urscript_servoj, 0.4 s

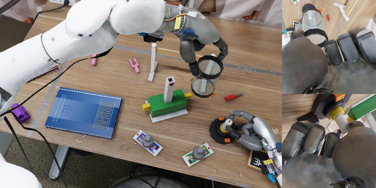R joints -69 -53 -27 -95 0 22 -14, 468 -146 70, 21 85 -49, -97 25 1, 19, tips -40 -151 233, -40 -178 233, -11 -138 135, 9 -142 131, 21 -151 119. L joints -1 53 47 -128 11 10 -56, 466 -12 351, -12 -13 -98, 86 -50 -4, 61, tips -61 138 231, -63 214 230, -18 148 133, 0 151 127, 13 162 117. Camera 28 57 903, 51 11 -86, 20 -98 0
servoj([-1.1961, -0.9326, -0.4789, -1.6496, -0.0074, 0.3784, -0.2376]) # right
rq_move(204) # right
set_thumb([-0.040, -0.151, 0.233]) # right
set_index([-0.040, -0.178, 0.233]) # right
set_middle([-0.011, -0.138, 0.135]) # right
set_ring([0.009, -0.142, 0.131]) # right
set_little([0.021, -0.151, 0.119]) # right
servoj([-0.0089, 0.9237, 0.8237, -2.2389, 0.1853, 0.1763, -0.9797]) # left
rq_move(91) # left
set_thumb([-0.061, 0.138, 0.231]) # left
set_index([-0.063, 0.214, 0.230]) # left
set_middle([-0.018, 0.148, 0.133]) # left
set_ring([0.000, 0.151, 0.127]) # left
set_little([0.013, 0.162, 0.117]) # left

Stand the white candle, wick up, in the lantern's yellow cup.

servoj([-1.1973, -0.9342, -0.4781, -1.6542, -0.0072, 0.3730, -0.2373]) # right
rq_move(177) # right
rq_move(206) # left
set_thumb([-0.061, 0.137, 0.231]) # left
set_index([-0.063, 0.213, 0.230]) # left
